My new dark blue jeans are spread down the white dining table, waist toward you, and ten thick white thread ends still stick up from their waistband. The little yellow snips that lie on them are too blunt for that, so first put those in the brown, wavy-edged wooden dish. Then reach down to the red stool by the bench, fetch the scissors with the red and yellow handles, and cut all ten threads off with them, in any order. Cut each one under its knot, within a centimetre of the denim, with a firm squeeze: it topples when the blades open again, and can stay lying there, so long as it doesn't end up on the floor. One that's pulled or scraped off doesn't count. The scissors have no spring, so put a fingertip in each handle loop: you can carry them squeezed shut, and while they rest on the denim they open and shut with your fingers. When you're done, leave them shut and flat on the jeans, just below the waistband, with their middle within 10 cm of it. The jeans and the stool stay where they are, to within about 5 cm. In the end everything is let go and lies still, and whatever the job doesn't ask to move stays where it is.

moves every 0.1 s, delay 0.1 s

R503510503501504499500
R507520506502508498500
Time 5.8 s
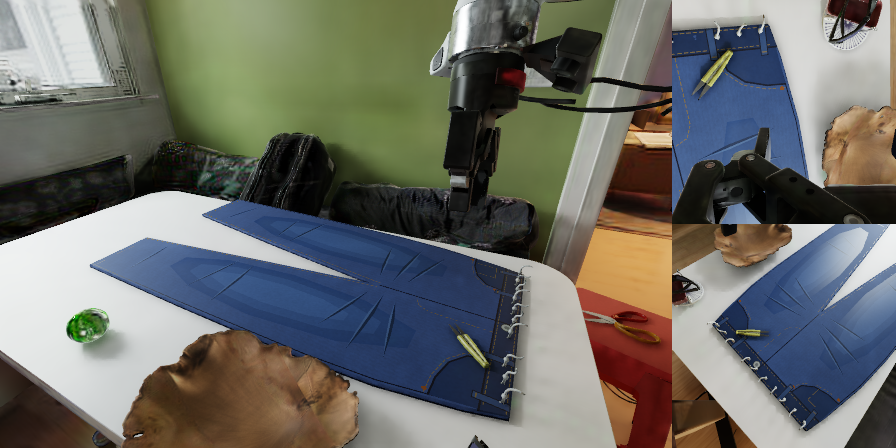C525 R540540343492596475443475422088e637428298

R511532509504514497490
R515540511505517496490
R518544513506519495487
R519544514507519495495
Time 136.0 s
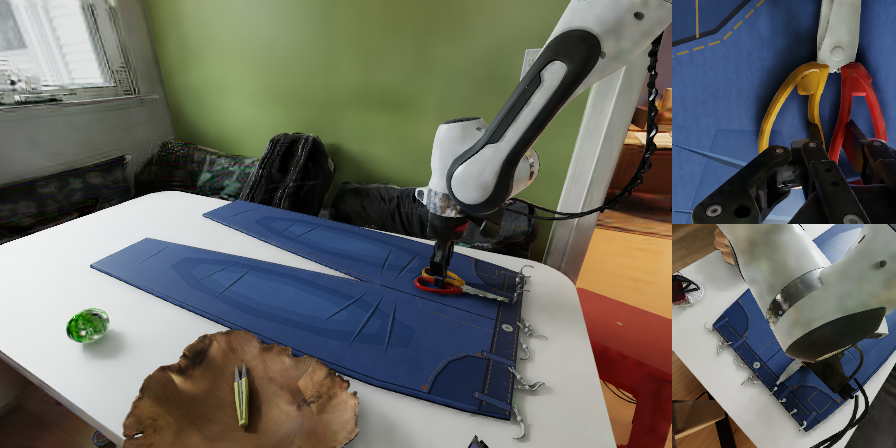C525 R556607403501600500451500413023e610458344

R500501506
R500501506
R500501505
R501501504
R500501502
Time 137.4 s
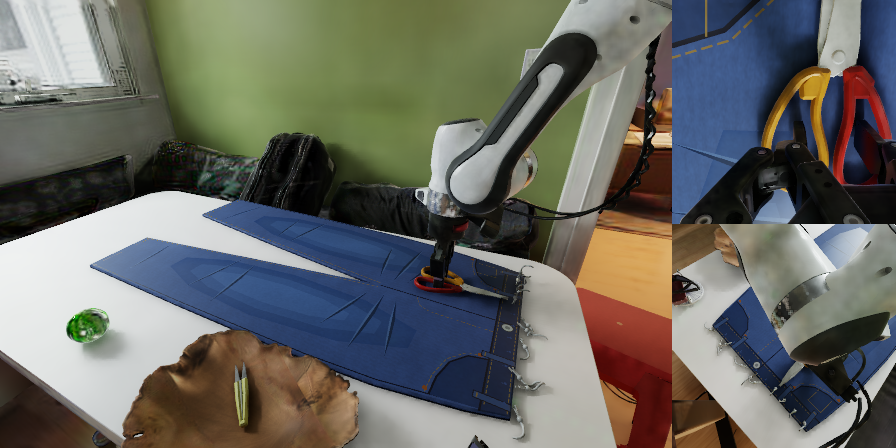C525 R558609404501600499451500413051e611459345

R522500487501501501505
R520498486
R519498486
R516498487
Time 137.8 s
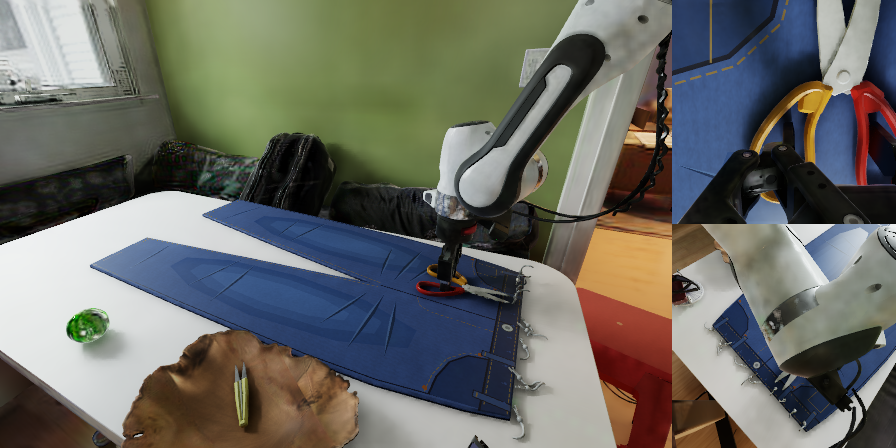C525 R561609403501600500451500413056e612458345

R513498489
R510498491
R509498492
R508498493
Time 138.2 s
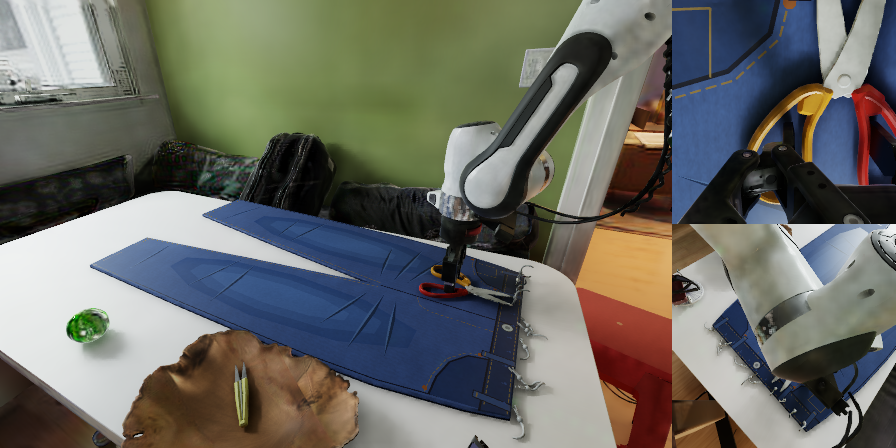C525 R563609402500600500451500413056e613457345

R507498493
R502499497
R497499501
R495500503
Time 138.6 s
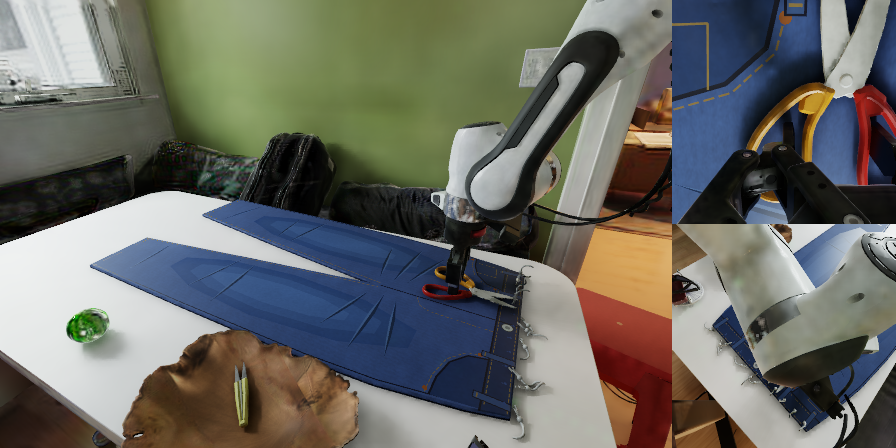C525 R564609400500600500451500413056e613456344

R492499505
R489498506
R488498507
R488497507500499500509
R488497507500499500509
R489497505500500500506
R490498504
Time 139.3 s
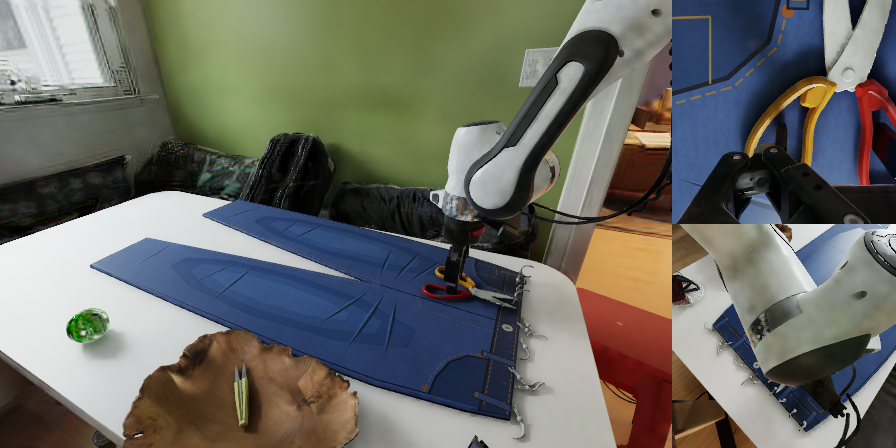C525 R563609401500600500451500413065e613456344

R491499503
R491499503
R491499503
R492499503
R494501502
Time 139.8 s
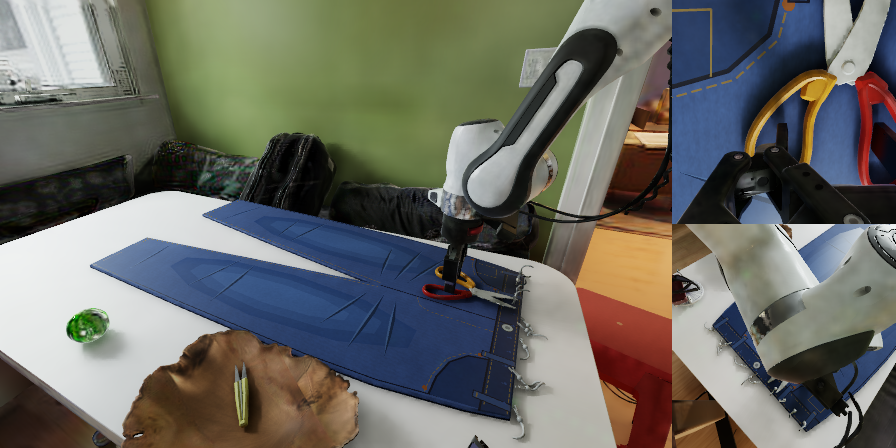C525 R562608402500600500451500413064e613456344

R496502501
R499503500
R500503500
hold
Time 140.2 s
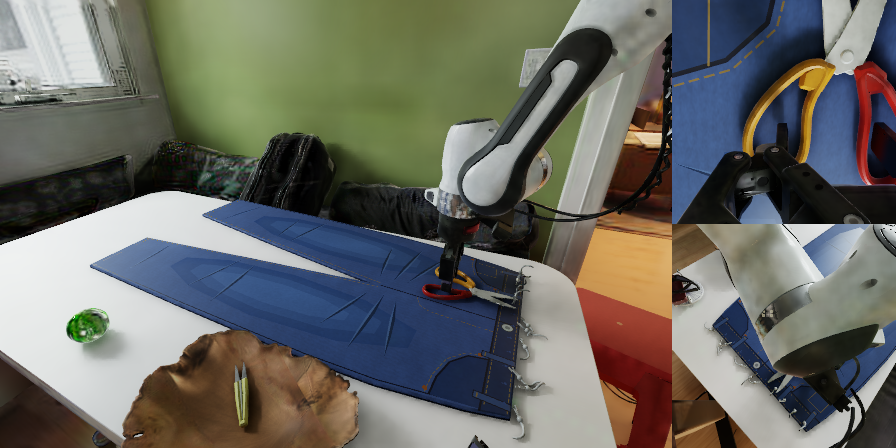C525 R561608402500600500451500413064e612457344

hold
hold
hold
hold
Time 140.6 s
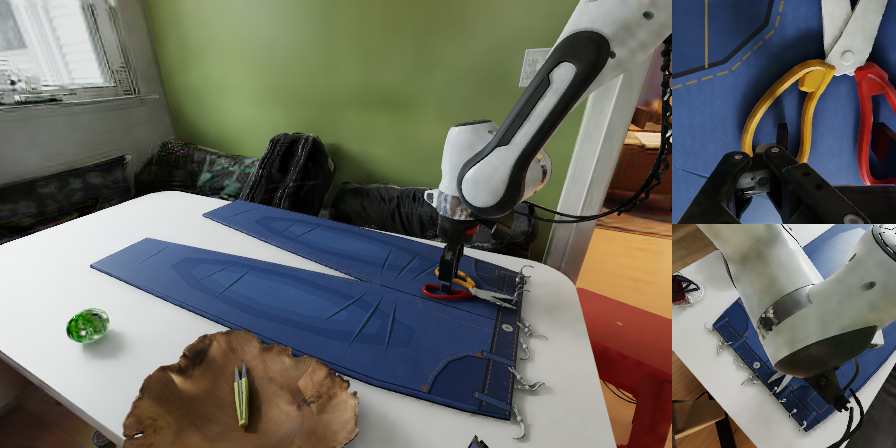C525 R561609402500600500451500413064e612457344

R500498500
R500497500
R500497500
R501497500
R501497499500499500460
R501497499500499500460
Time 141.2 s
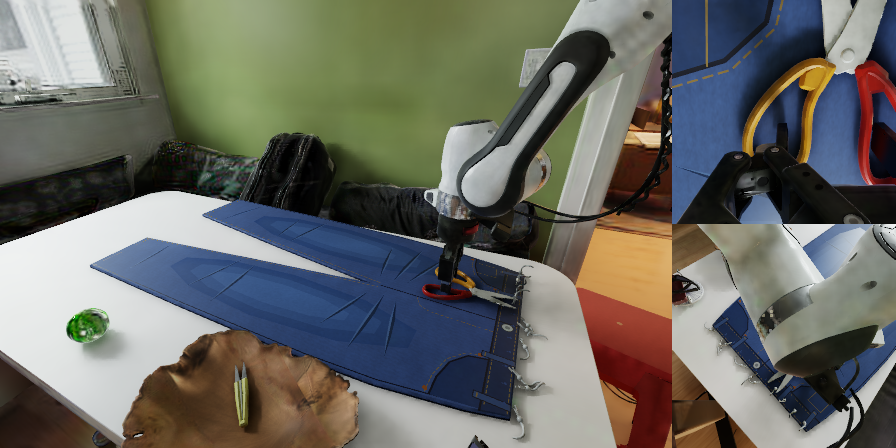C525 R561608402500600500451500413061e612457344

R501497499500499500460
R501497500500499500460
R502497500500500500460
R502498500500500500468
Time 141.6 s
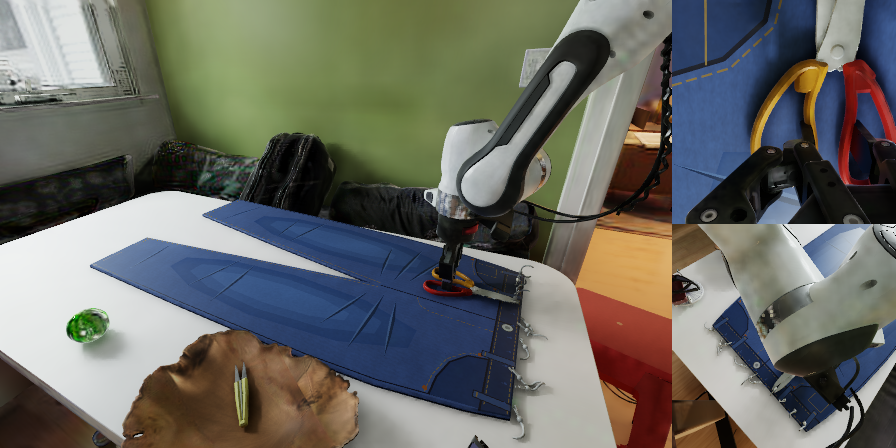C525 R561608402500600500451500413032e612457344

R502498500500500500469
R502498500500500500469
R502498500
R502498500
R502498500
R502498499
R502500499500499500533
R502501499500499500533
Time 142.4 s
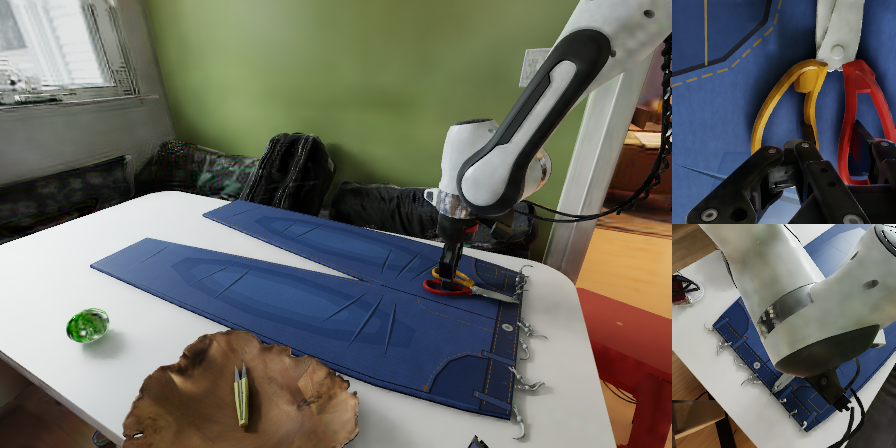C525 R561608402500600500450500413031e612457344

R502503499500499500533
R501506498500499500524
R499507498500499500514
R498507498500499500505
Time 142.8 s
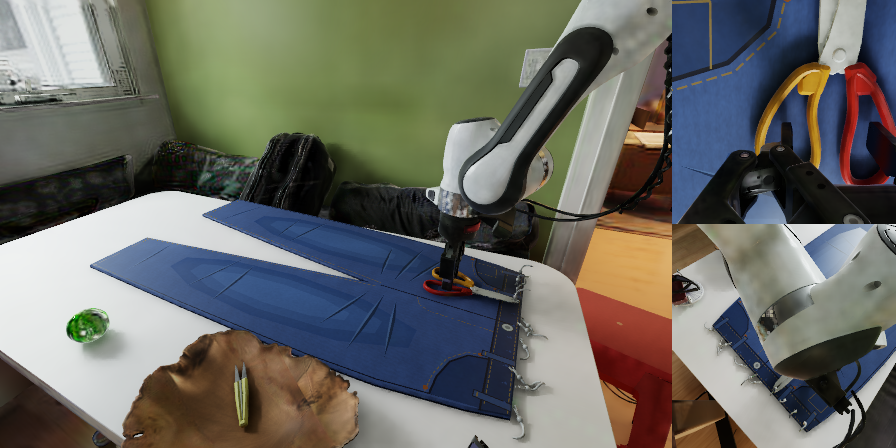C525 R562608403500600500450500413064e613456344

R498506498
R498506498
R498504498
R498502498
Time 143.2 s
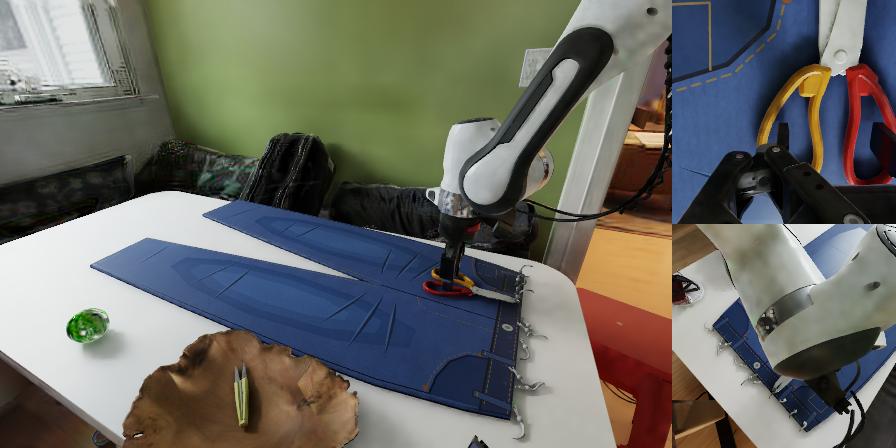C525 R562608402500600500450500413063e613456344

R498501499500499500492
R498502499500499500492
R498501499500499500483
R498501499500499500489
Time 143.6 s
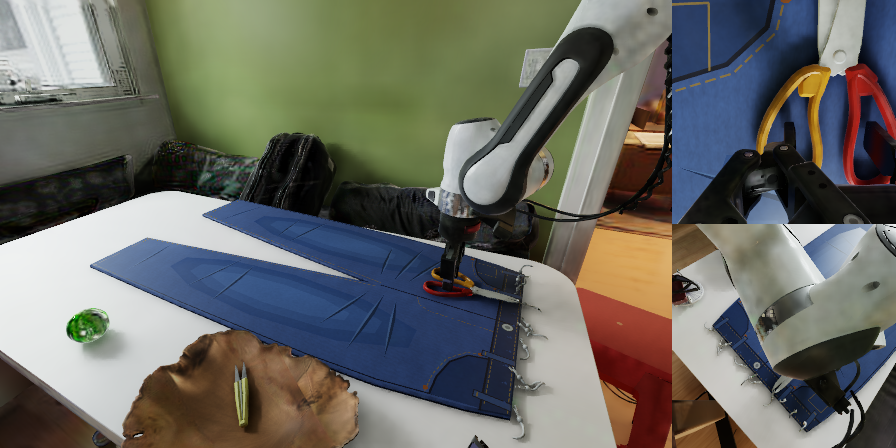C525 R562608402500600500450500413054e613456344

R498501499500499500483
R498502499500499500491
R498501500500499500488
R499501500500499500495
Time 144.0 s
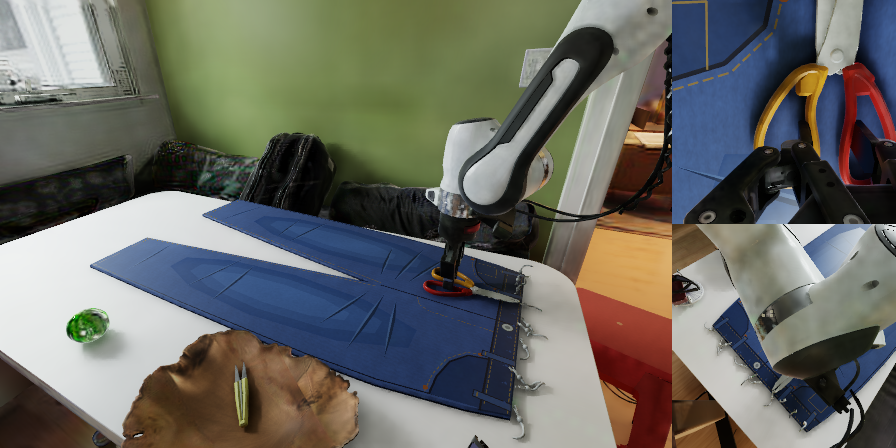C525 R561608402500600500450500413034e613456344

R500501500500499500494
R500502501
R500501501500500500494
R500501501500500500495
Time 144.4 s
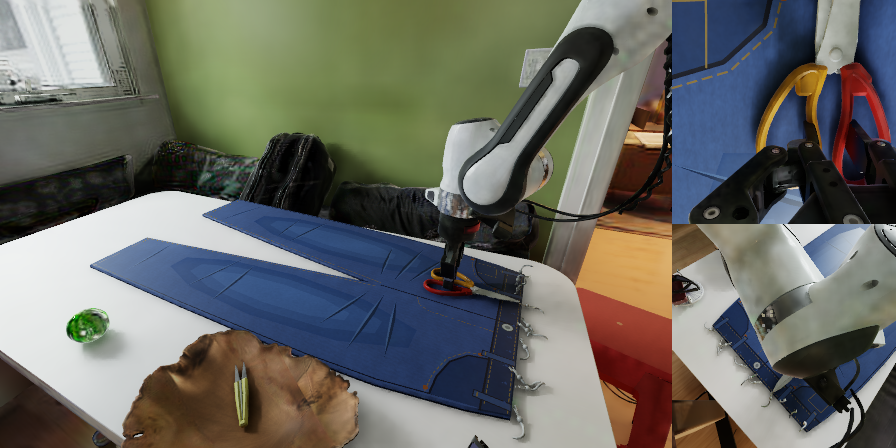C525 R561608402500600500451500413027e613456344

R500501501500500500474
R500502501500500500476
R500502501500500500477
R500502501500500500477
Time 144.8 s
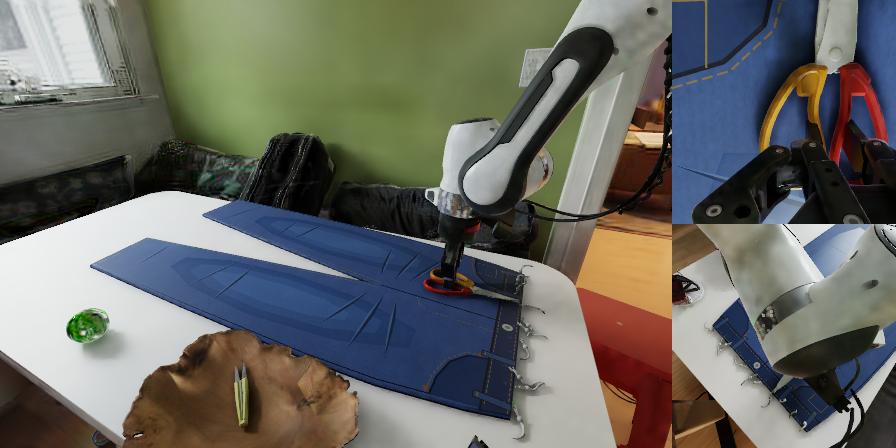C525 R561608402500600500451500413023e613457344

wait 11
R497499505
R494496510
R494496516
R495496519
R497496520
R499496517
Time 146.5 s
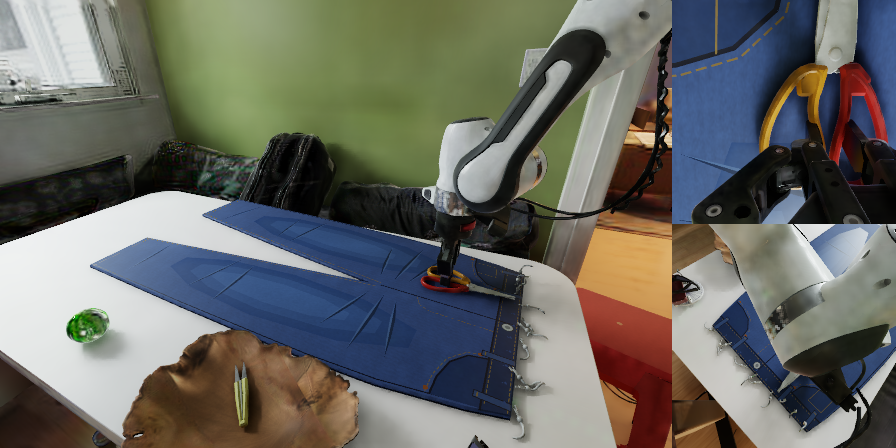C525 R560608406500600500451500413023e612458345

R500497514
R501497512
R502498511
R503498511
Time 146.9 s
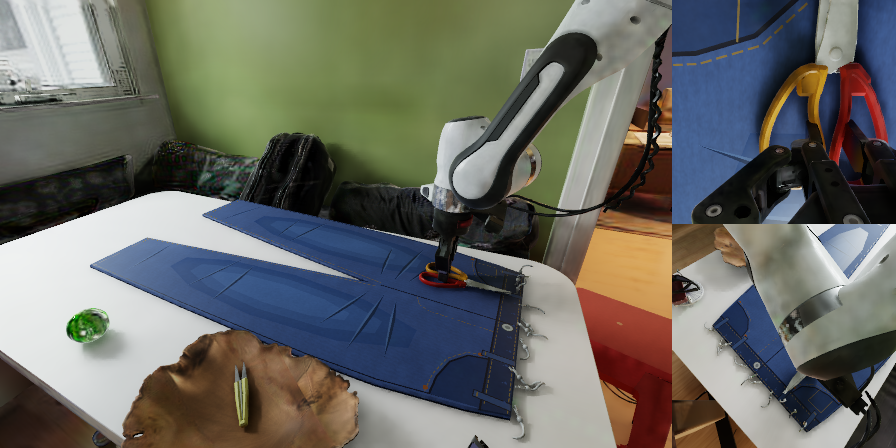C525 R560608409500600500451500413023e613459347

R503499510
R503499508
R502499505
R501499503
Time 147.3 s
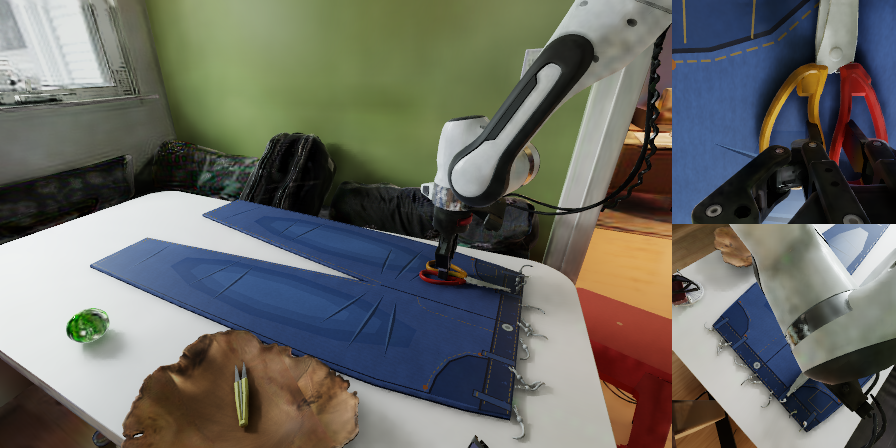C525 R561608411500600500451500413023e613460347

R501499502
R501499502
R501499502
R501499501
hold
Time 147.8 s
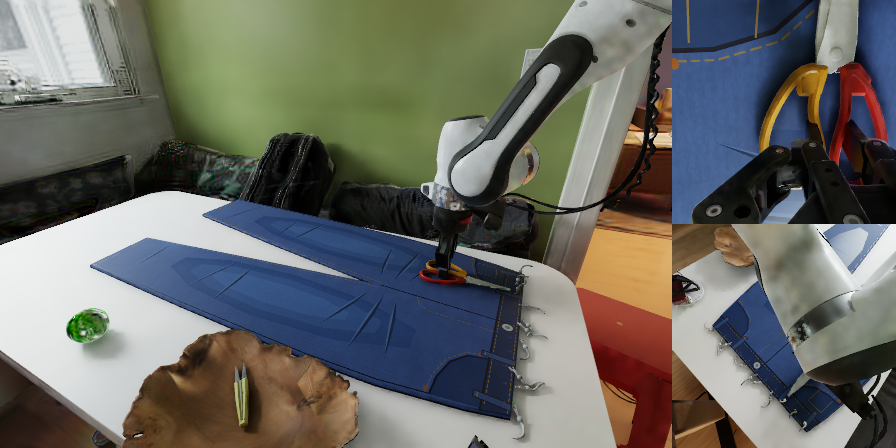C525 R561608412500600500451500413023e613460348

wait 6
R499499499
R499499499
R499499499
R499499499
R499499499
R499499499
R499499499
hold
hold
hold
hold
R503501498500500500533
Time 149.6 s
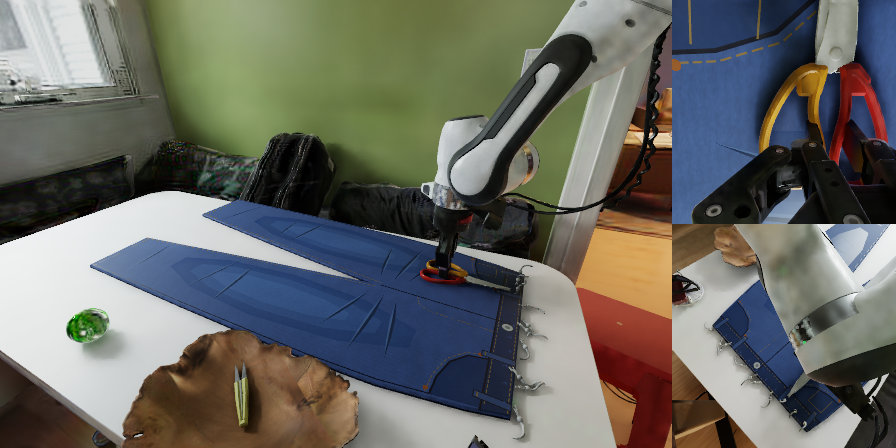C525 R561608412500600500451500413023e613460348

R506503496500500500533
R512503493500500500533
R517503491500500500524
R520502490501500500514
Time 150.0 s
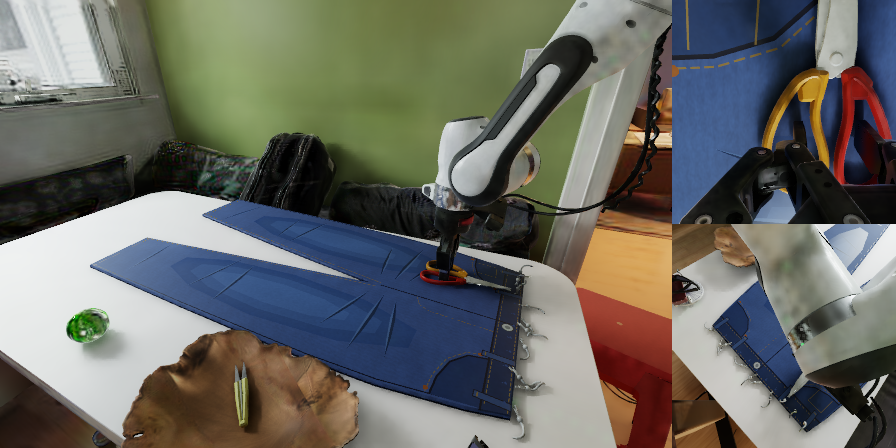C525 R562608411500600499451499413046e613460348

R520499489502500501505
R519498489
R519498489
R515498491
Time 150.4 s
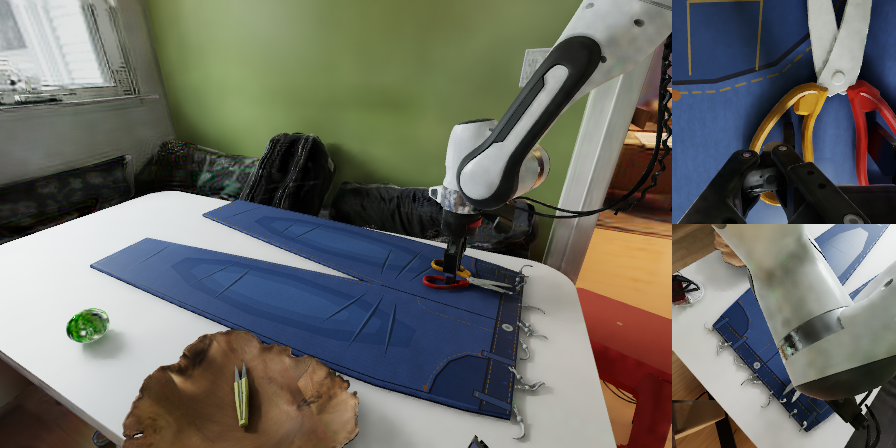C525 R566609409500600499451499413056e615459348

R512498493
R509498495
R508498496
R507498497
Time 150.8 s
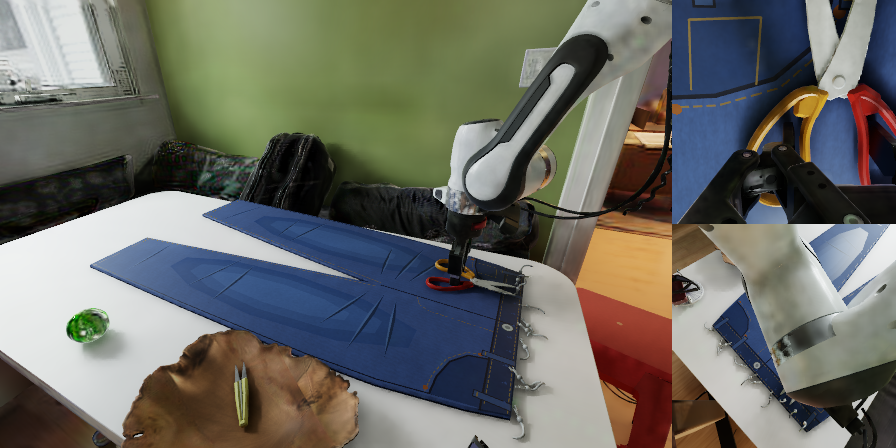C525 R568609408500600499451499413056e615458347

R507498497
R503498499
R499499501
R496499504
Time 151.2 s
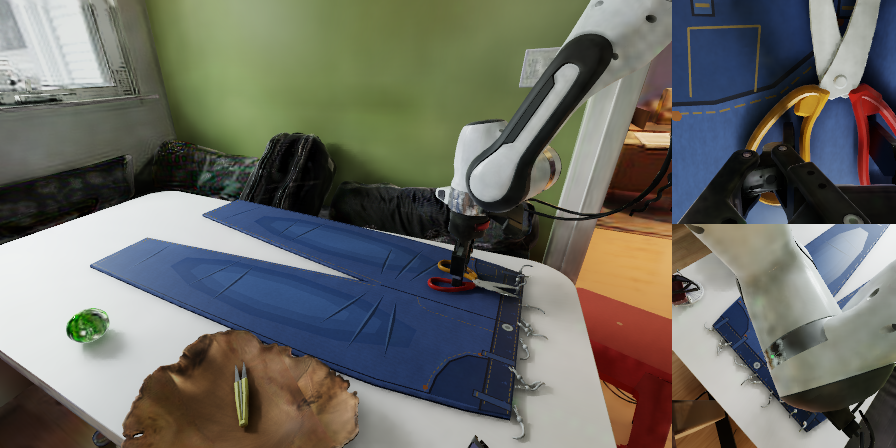C525 R569609407500600499451499413056e616457347

R493498506
R491498507
R489497508
R489497508501500499509
R489496508500500499509
R490497507500500499506
